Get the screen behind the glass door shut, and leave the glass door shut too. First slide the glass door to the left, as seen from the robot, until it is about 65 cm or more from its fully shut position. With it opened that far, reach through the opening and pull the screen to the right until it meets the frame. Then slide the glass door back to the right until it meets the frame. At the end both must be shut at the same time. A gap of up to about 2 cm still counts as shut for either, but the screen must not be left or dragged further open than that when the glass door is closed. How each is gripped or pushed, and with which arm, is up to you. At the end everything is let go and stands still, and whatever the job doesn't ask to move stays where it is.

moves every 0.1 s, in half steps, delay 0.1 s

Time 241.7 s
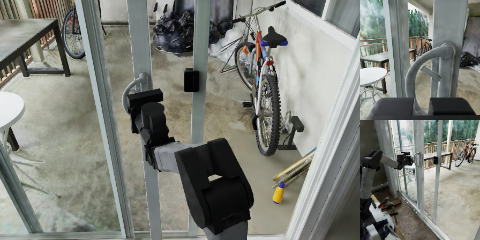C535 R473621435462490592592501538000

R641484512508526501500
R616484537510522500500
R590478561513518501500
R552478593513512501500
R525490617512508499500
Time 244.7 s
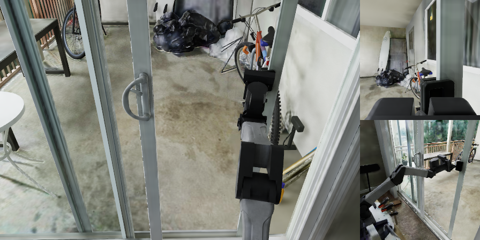C535 R579617477529473592595502470000

R628502482499528496500
R609502481499526496500
R597504477499526496500
R567504474498522497500
R545504470496520498500
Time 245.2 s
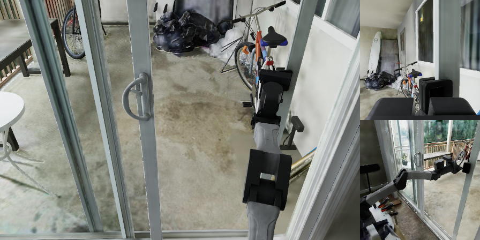C535 R590618477534472590594502465000

R509508461496520498500
R476508453493518497500
R431508456492514499500
R388500465493508497500
R343490480498498497500
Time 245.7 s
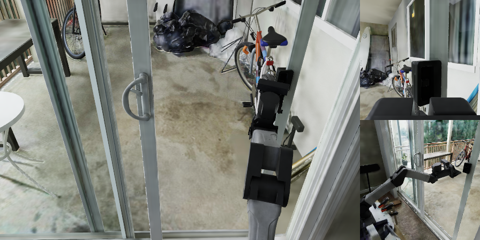C535 R589626471543476587590501456000

R326488487499494496500
R336496485498496497500
R357506480496500498500
R366508478496502498500
R366506478496502498500
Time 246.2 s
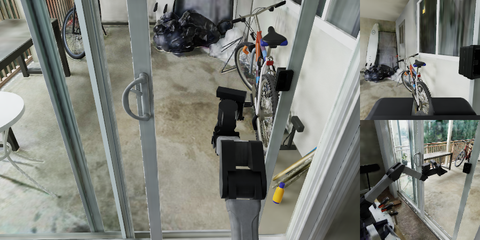C535 R553634471538479590592500461000

R372504479497500500500
R380514480
R412518494
R441524508493502497500
R468524528492502496500
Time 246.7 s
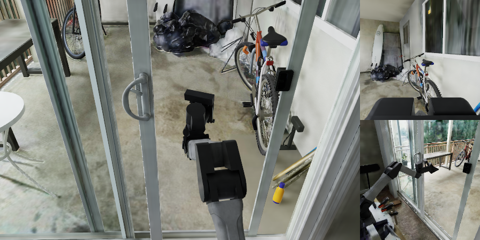C535 R530635470536478591593501463000

R487518537495502496500
R493506532
R495500524
R496500518
R496502518
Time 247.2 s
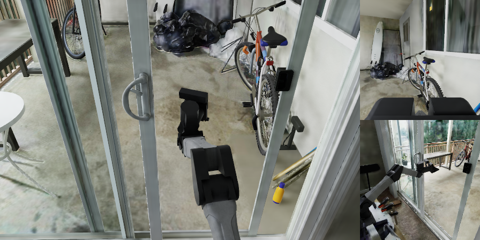C535 R527637476537480591593501463000

R497506512
R499508506
R499508506496496495500
R499508506496496495500
R499508506496496495500
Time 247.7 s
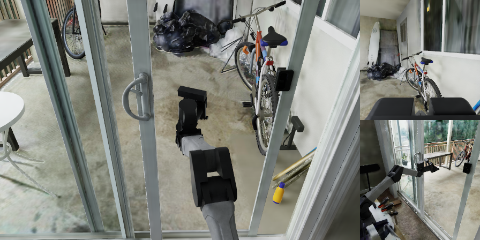C535 R527636477539480590592501460000

R499508506496496495500
R499508506496496495500
R499508506496496495500
R494510512498490497500
R487514517498484497500
R516514516499490498500
R545514514499496498500
R580514512499500498500
R613514510499506498500
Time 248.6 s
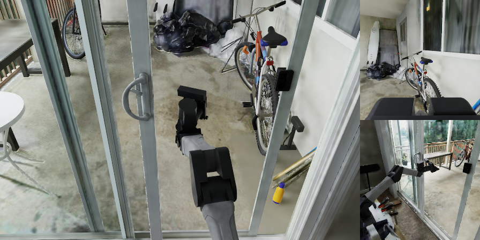C535 R528636477540480590591501459000

R621514511
R621514511
R610514512500494500500
R592514515500488500500
R569514517500484500500
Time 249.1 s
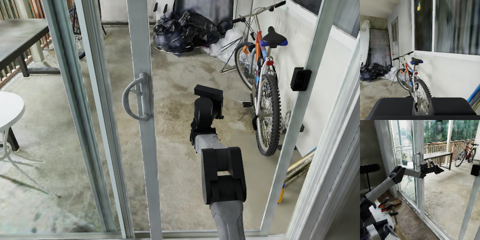C535 R548636478547480586588501452000

R550514521499480498500
R535514521499478498500
R525514521497478500500
R521514522497478500500
R516516523500478500500
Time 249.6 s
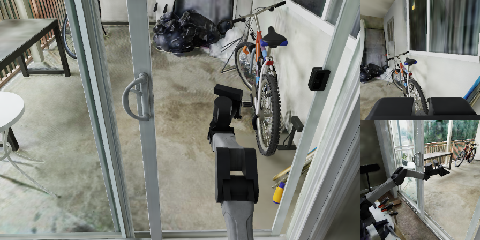C535 R561636478548480585587501451000

R512516521500480500500
R507516520500480500500
R497516520500480500500
R488516518497480500500
R486518518497480500500
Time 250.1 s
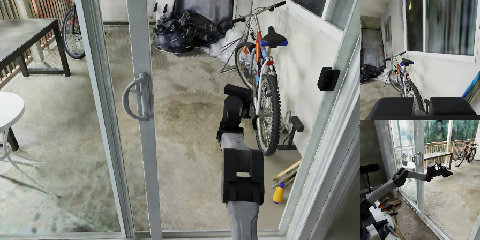C535 R569636478550480584586501449000

R486518518497482500500
R483516517497482500500
R481516518498482501500
R478518518500480500500
R478516518500480500500
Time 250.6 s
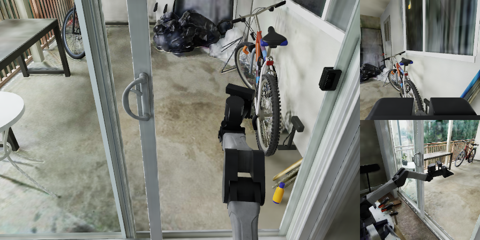C535 R570636478550480584586501449000

R478518518500480500500
R478518518500480500500
R478518518499480498500
R478518518499480498500
R479518508500480500500
R476518498500480500500
R466518470497480500500
R459514443493482500500
R436468421497480500540
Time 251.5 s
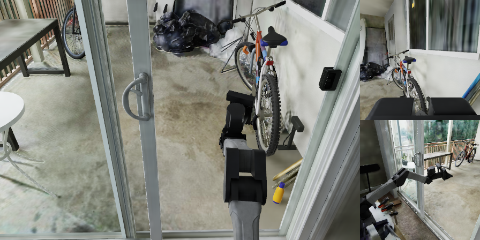C535 R569645475546482587588500453000

R413418413503474500540
R386388407504468499540
R359386407504460499524
R345404407503456500506
R346426406498454501500
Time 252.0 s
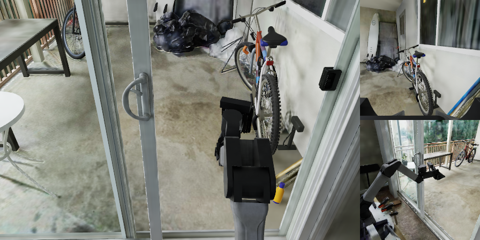C535 R553636455532487594595499467054

R349442407496454501500
R349448407496454501500
R343450411497454500500
R339454414497452500500
R337460420497452500500
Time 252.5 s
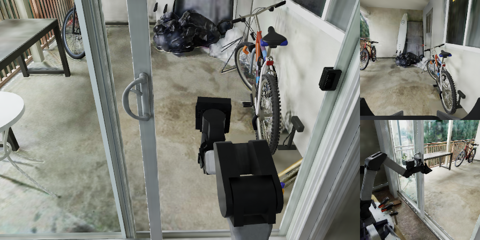C535 R528628441510490599600499490054

R337466425497452500500
R335472432497452500500
R333478435497452500500
R336482440498452501500
R339480444498452501500
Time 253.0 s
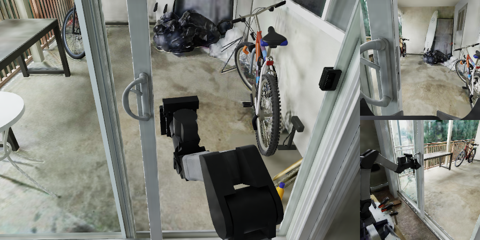C535 R496624431481494598598499519054

R362472452501458502500
R378462460504462502500
R410464471505472504500
R432478477502478503500
R457492482500484500500
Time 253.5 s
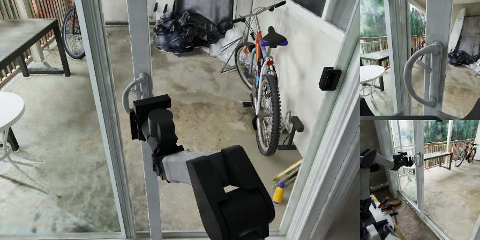C535 R474621425461494592592499540054

R471498487500488500500
R476500488500490500500
R477498489500492500500
R477498489500492500500
R479496488500492500500
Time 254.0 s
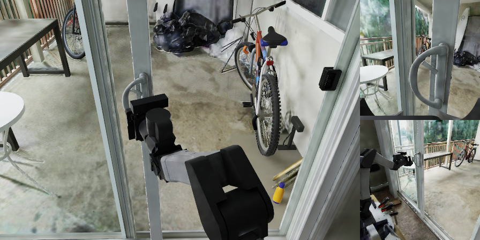C535 R471621424458494591591500542054

R481496491500494500500
R488496494
R495496496
hold
hold
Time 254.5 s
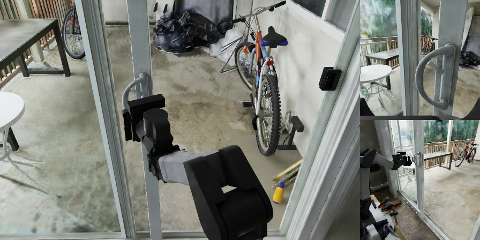C535 R469621423455494589589500545054

hold
R497498507
R495496514
R485496533
R476500549
R467506568
R463508578
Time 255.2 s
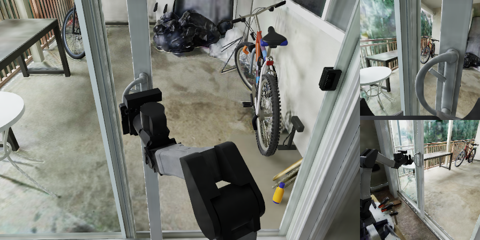C535 R465619430455494589589500545054

R467504573
R471502563
R477500554
R479500550
R484504539500502500482
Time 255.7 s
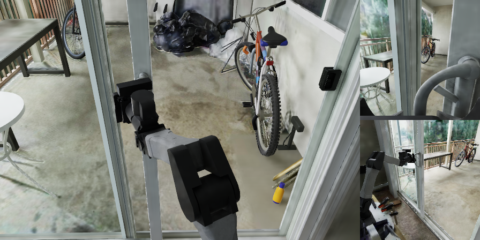C535 R458618444455494589589500545054

R488510531500502500482
R494512519497502500460
R498514511497502500472
R498514504499500498479
R499514506500500497480
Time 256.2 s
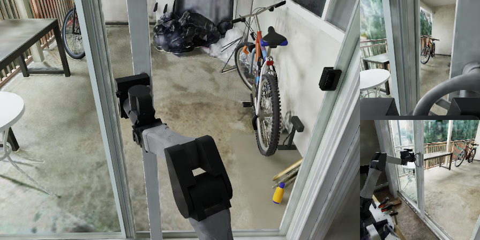C535 R457618447456494590590502544021

R499514506499500496480
R499514506499500496480
R540512518501512494490
R582510532503526493490
R626510542501540492490
R672510551502554489490
R701510553502560489490
R729510555501568487490
R748510551499572486490
R766510548497576485490
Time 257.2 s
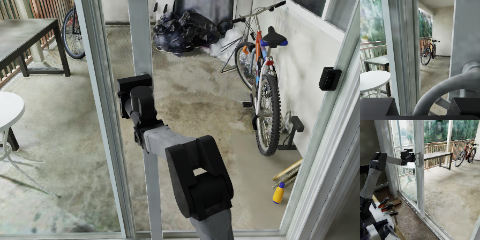C535 R459618447456492589589503545021

R784512542497580485490
R796512538498582484490
R803512531497582482490
R804512525497582482490
R801512518497580482490
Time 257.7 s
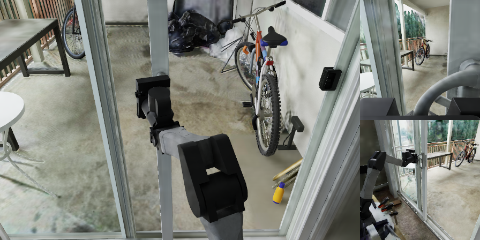C535 R474618447462492592592505538020

R793512511497578482490
R787512505497576482490
R781512500498574484490
R779512497498572484490
R779512494498572484490
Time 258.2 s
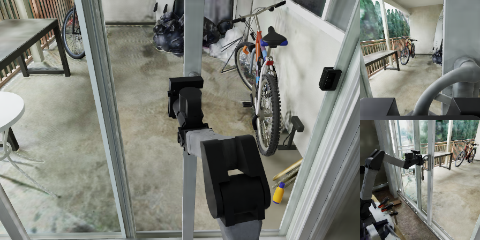C535 R501618447477494597597505524020

R781512490498574484490
R786510486498576484490
R791510483497578485490
R796510479497580485490
R801510473497582485490
